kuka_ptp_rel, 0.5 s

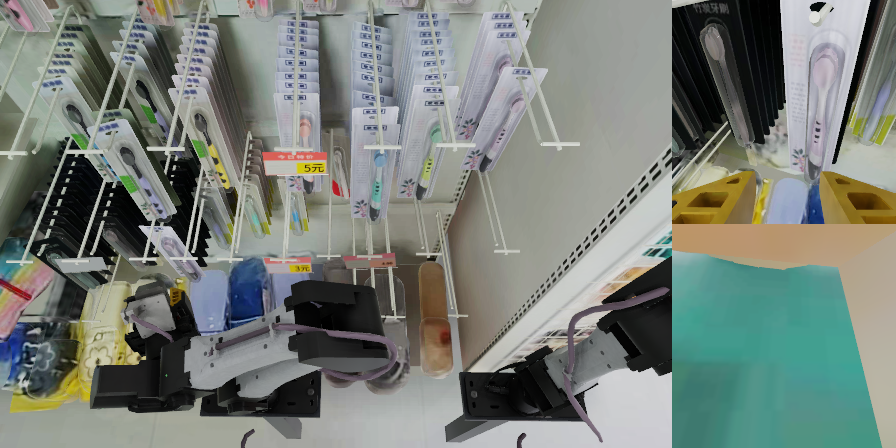R joints -65 91 94 -60 -47 -47, 270 -508 789, 83 -1 -56, -3 -100 -2, 94. L joints 99 45 13 -26 72 57, 133 395 612, 91 32 -26, 32 -95 -2, 31. Camera -151 80 1371, 49 2 -87, 1 -100 -2

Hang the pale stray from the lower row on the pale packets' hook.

R: GRIP(94.0)
L: PTP_REL {A1 -6.03, A2 25.48, A3 -1.76, A4 18.65, A5 -1.19, A6 2.50}
L: GRIP(30.8)
